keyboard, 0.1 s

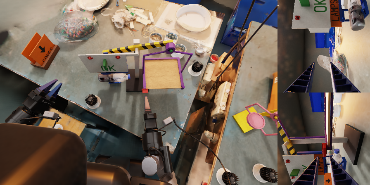R 38 632 202, -4 0 100, 1 100 0, 25. L -361 556 252, 60 0 80, 1 100 -1, 36. Camera 762, 0 94 35, 100 0 0

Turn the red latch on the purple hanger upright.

L> a9 r2 w3 q1
